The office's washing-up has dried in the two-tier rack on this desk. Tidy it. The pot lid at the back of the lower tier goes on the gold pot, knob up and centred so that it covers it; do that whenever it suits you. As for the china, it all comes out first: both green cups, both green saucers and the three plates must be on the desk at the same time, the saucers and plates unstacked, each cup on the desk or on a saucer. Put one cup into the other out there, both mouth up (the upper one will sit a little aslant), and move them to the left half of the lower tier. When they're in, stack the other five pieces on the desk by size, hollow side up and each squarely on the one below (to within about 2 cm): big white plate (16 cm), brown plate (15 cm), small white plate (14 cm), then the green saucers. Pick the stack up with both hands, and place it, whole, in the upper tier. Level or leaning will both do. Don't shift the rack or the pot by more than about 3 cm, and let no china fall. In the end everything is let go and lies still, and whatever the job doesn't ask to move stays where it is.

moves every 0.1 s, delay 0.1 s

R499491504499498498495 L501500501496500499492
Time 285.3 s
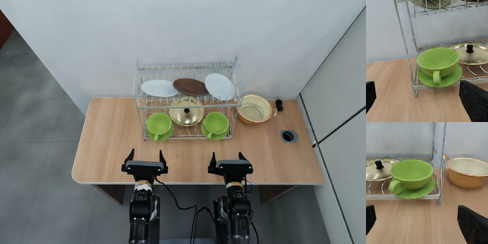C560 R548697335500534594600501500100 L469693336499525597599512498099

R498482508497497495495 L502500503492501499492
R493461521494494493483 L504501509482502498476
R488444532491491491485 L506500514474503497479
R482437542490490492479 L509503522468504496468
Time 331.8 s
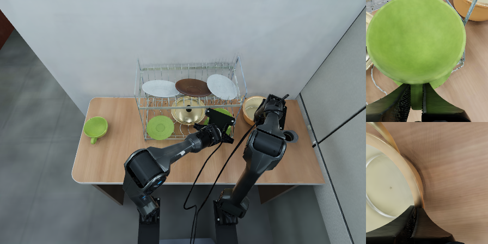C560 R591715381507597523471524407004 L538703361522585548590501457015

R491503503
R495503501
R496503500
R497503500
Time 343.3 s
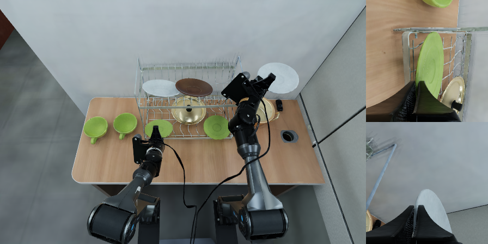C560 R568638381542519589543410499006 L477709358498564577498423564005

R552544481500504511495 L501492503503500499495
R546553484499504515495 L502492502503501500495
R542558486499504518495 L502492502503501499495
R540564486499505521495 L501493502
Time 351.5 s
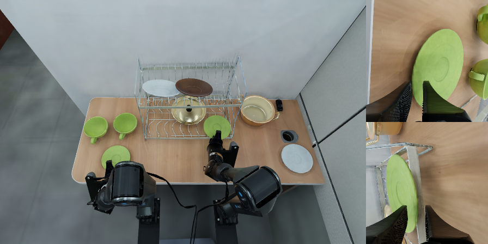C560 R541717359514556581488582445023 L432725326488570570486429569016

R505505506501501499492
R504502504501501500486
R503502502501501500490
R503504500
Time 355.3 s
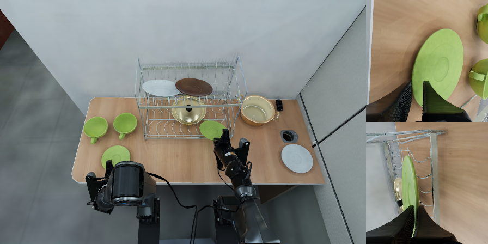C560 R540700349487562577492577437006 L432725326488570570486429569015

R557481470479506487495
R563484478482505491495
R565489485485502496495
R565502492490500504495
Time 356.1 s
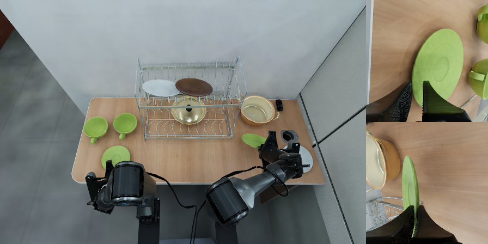C560 R585697339497581559486558420006 L432725326488570570486429569015

R549536524515504503495
R538534532511501492495
R530532534507499484495
R515529524503498487495
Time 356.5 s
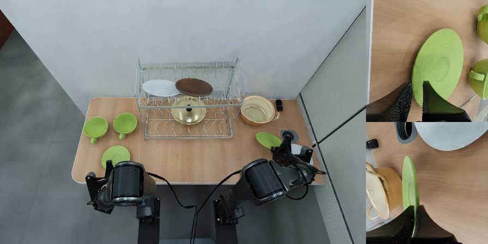C560 R602709345501573568484568428006 L432725326488570570486429569015

R503529515502497493495
R496527505
R494526500
R493523499502499503495
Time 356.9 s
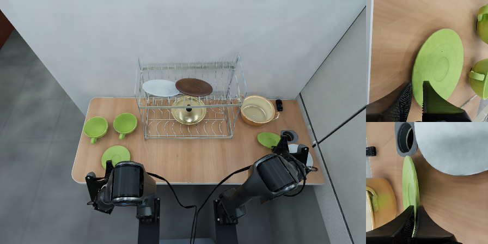C560 R606717349509572569494569428006 L432725326488570570486429569015

R492526496501500504495
R490526494500500505509
R490525493498500506500
R489521494497499506514
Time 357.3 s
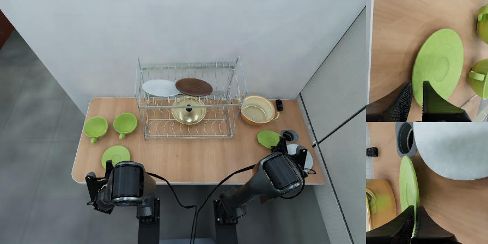C560 R606721350510569572495572431007 L432725326488570570486429569015

R490514496499500505508
R491508499500499504506
R492505500501499504500
R493504501501500504500
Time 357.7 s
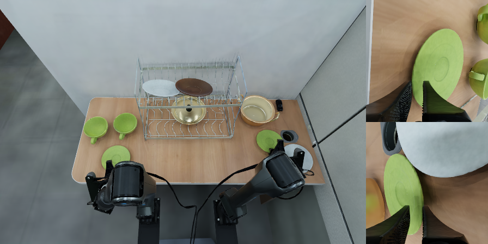C560 R605725348509572569495570428017 L432725326488570570486429569015

R493504501501500504500
R493503501502500504500
R495502501502500503500
R497500502
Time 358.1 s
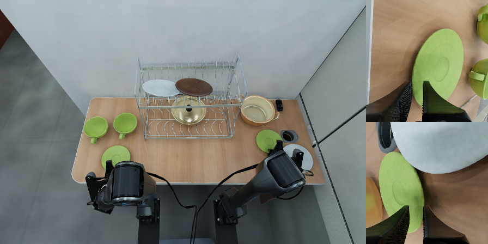C560 R604726348507572569493569428018 L432725326488570570486429569015

R498499501
hold
hold
hold
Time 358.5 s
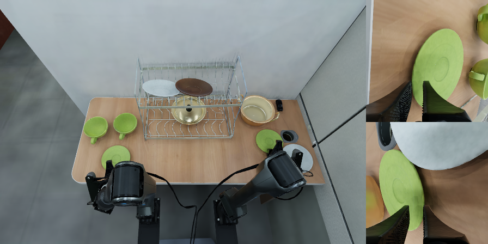C560 R603726348506571570492570429018 L432725326488570570486429569015

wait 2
R500498497
R500497494
R498489488500499499500
R496482484
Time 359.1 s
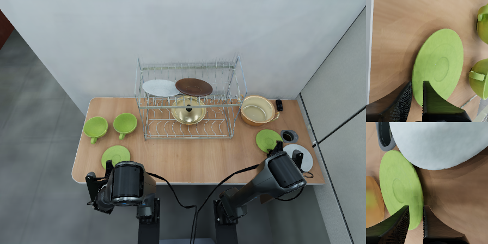C560 R604726348506571570492571430018 L432725326488570570486429569015

R489473489499490493506
R482468495499483489506
R473467506499473483500
R469467513499466479500
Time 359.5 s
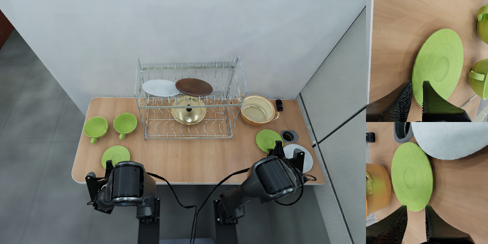C560 R600717344504570571506571430023 L432725326488570570486429569015

R467467518499462476500
R466468519499460475500
R465468519499460475500
R465468518499461474500
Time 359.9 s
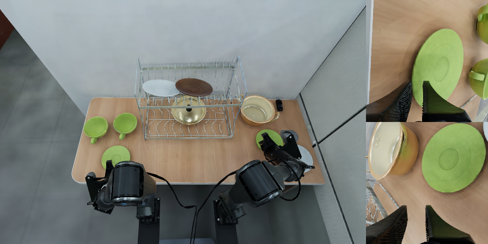C560 R590708350492571570544566439023 L432725326488570570486429569015

R464466517499461474500
R463465516500462473500
R462463515501462473500
R461462514502463472500
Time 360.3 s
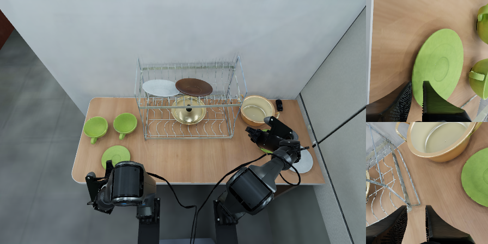C560 R575696357480575563585545472023 L432725326488570570486429569015

R460461513504464472500
R459461511505464471500
R459462510507465471500
R459462509509465471500
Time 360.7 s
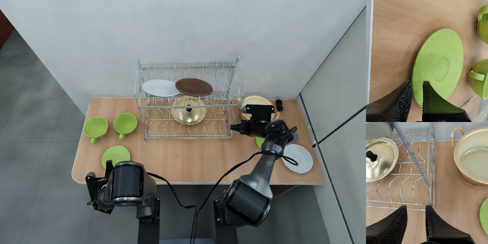C560 R560684361477580555597518514023 L432725326488570570486429569015

R459461508511466471500
R459459508513466471500
R458458508515467472500
R457457508516467472500
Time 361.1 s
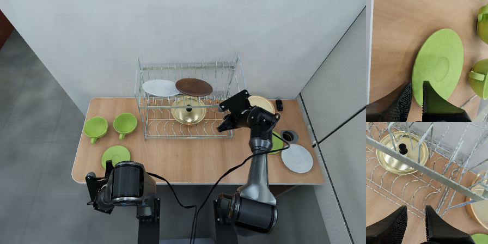C560 R544673364479582553583486554023 L432725326488570570486429569015

R455457512517468472500
R454457516518469471500
R454465526516472470500
R454474535514474469500
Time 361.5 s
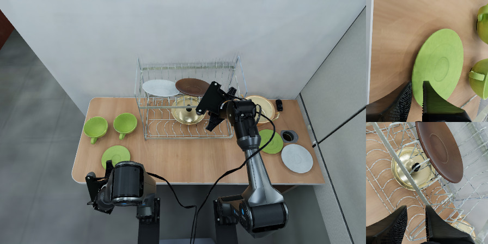C560 R528661367482579559548455575023 L432725326488570570486429569015

R466484534510481475500
R476489528507487481500
R488492517505493489500
R495492510504497495500
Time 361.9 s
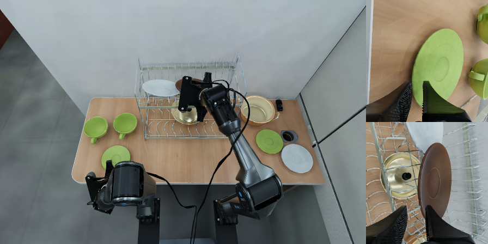C560 R517657375489579561515441579023 L432725326488570570486429569015

R497493506504499499500
R498492505504500500500
R497493505504500500500
R497493505504500500500
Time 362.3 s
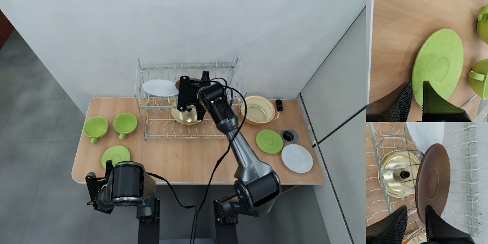C560 R516657376491579561512440579023 L432725326488570570486429569015

R497493504503500501500
R498495504
R498497503
R499499502
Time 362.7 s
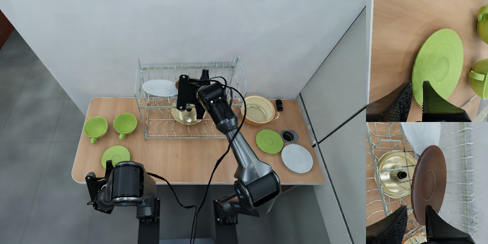C560 R516656377491577563511438578023 L432725326488570570486429569015

hold
hold
hold
R499500499500501499500
R498500497
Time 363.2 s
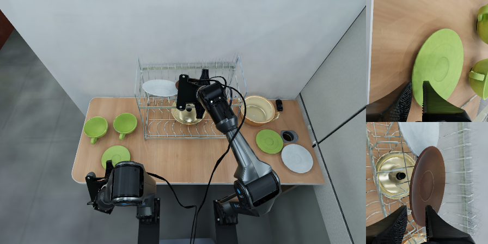C560 R516656377491577563512438577023 L432725326488570570486429569015

R496500495500502498500
R495500494500503497500
R497500494500503497500
R499501495499503497500
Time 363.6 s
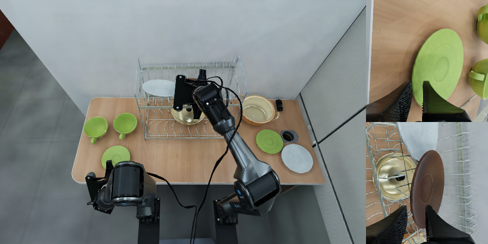C560 R514655377492576565512436576023 L432725326488570570486429569015

R500502495499503498500
R501505497
R502508499
R502510501
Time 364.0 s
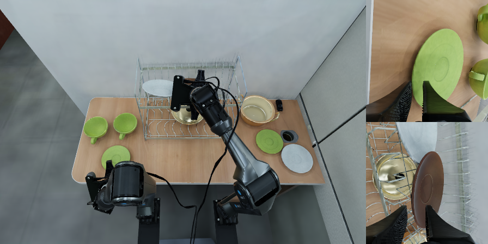C560 R513655376495575565514436575023 L432725326488570570486429569015

R502510501
R502510503
R502511503
R502512504
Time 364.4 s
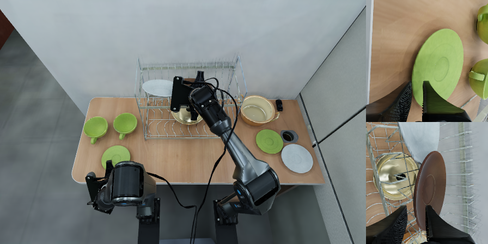C560 R512656377495576565513436576023 L432725326488570570486429569015

R503512505
R500500500500500500500
R500500500
hold
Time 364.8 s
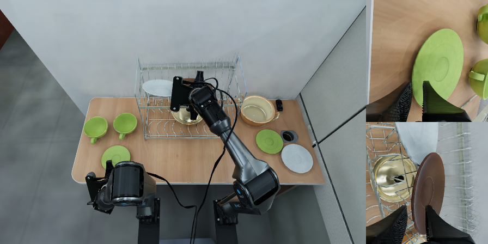C560 R512657378494575566513435575023 L432725326488570570486429569015

R502502499
R502502498
R501502498
R502502498
R503502498
R504501498498500498500
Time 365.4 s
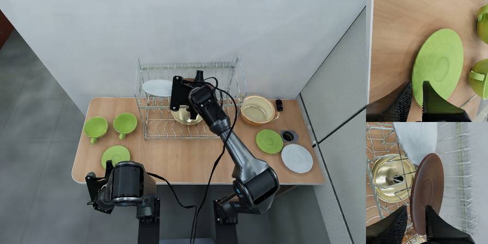C560 R512657378494575566513435575023 L432725326488570570486429569015

R505501498498500498500
R505500499498500498500
R505501499
R504501499
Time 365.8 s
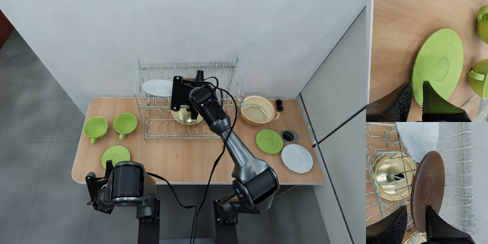C560 R513657378496576565512435575023 L432725326488570570486429569015

R503502499
R502501499
R502501499
R502501499
hold
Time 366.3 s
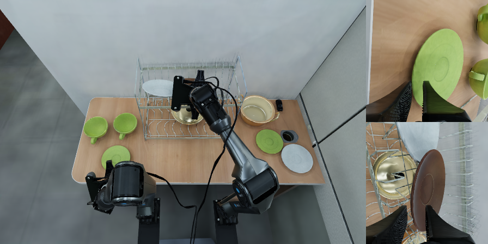C560 R513657378496576565512436576023 L432725326488570570486429569015

hold
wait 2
R500503500
R500506500
R499509500
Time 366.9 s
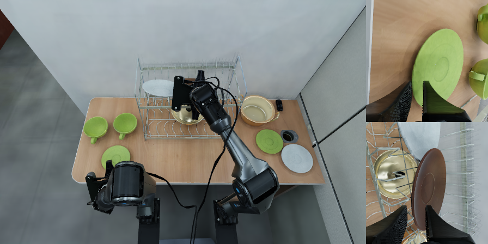C560 R513657378496576564512436576023 L432725326488570570486429569015

R499508500
R498508501
R497507503
R497507504
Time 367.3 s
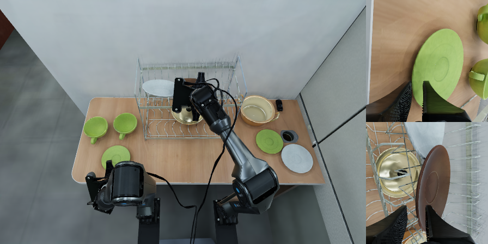C560 R514660378497577563512437577023 L432725326488570570486429569015

R496508505
R496507504
R496508505
R496508507
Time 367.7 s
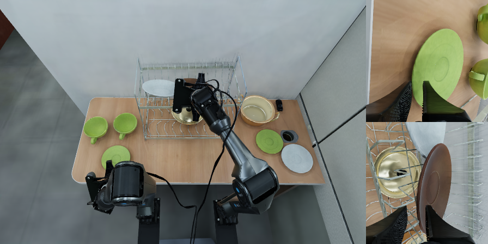C560 R514661378497577564512437577023 L432725326488570570486429569015

R496509507
R500500500500500500500
R500500500
hold
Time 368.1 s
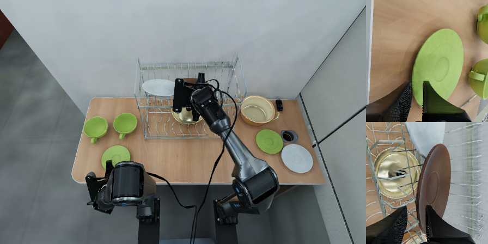C560 R514661379497576564512436576024 L432725326488570570486429569015

hold
R499501501
R498502501
R497503502501500501495
R497504503501500501495
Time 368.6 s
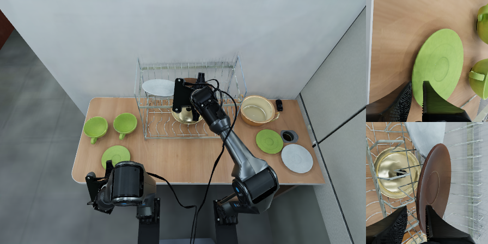C560 R514661379497577564512437576023 L432725326488570570486429569015

R496504504
R495505506
R495506507
R494506508
R495506508
R495506507
R495506507
R495506507
R495506507
R495506507
R495506507
R495506507
R495505506
R496503506
R497501507500500500500
R498499507
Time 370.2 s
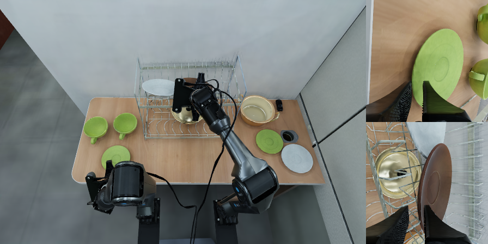C560 R514662379497577564512437577020 L432725326488570570486429569015

R498499510
R498499511
R498499511
R498499511
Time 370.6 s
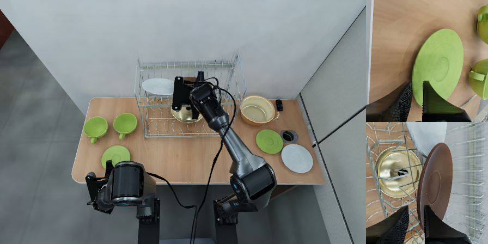C560 R514662381497578563512438577020 L432725326488570570486429569015

R498499510
R498500508
R498500506
R498501505
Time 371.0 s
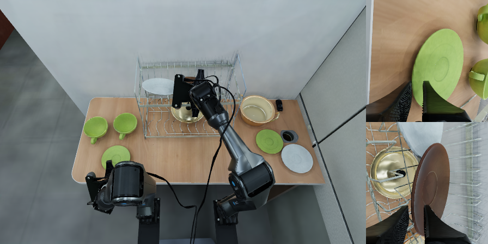C560 R514661382497577563512438577020 L432725326488570570486429569015

R498501504
R498501504
R498501503
R498501502
R499501501
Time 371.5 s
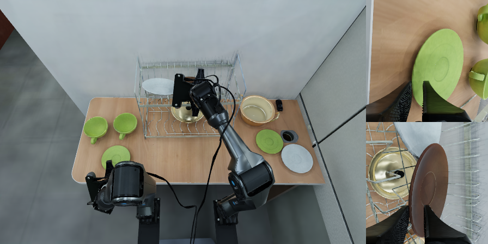C560 R514661383497577564513437577020 L432725326488570570486429569015

hold
R499501501
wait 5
R499499501
R499498502
R500496504500500500495
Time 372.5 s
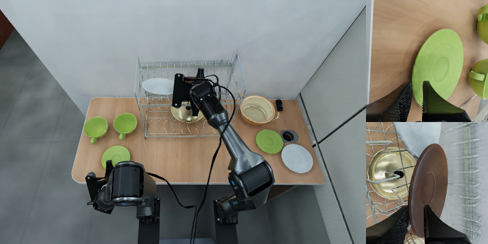C560 R514661383497577564512437576020 L432725326488570570486429569015

R500495507500500500495
R500495507
R501495505
R501496502
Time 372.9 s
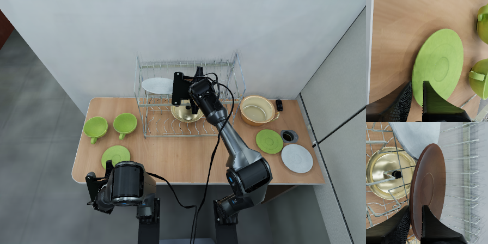C560 R513661386497577564511437577015 L432725326488570570486429569015

R500500500500500500500
R500500500
hold
R501500498
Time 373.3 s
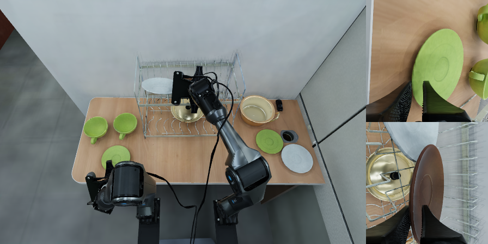C560 R513661387497576564511436576015 L432725326488570570486429569015

R502499497
R502499496
R502499496
R502498496
R502496495
R503496495499501500492
R503495494499501500492
